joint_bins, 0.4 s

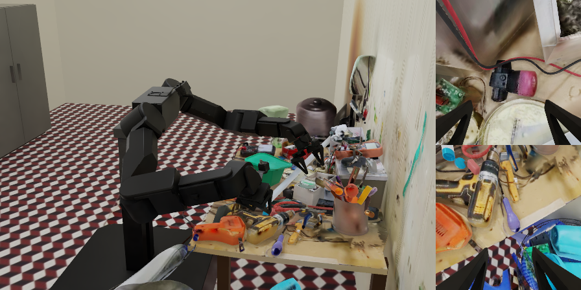R joints -40 66 22 -80 -79 60 78, 543 -417 161, 35 38 -86, 86 -49 14, 53. L joints 57 -32 -53 71 48 -21 -58, 723 170 64, 51 -32 -80, -74 -64 -21, 87. Torso joints 200. Base. Camera 616 -1666 818, -15 93 -34, 99 16 0

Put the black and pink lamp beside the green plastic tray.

128 128 128 128 128 128 128 137 128 129 128 128 128 128 128 224 128 128 128 128
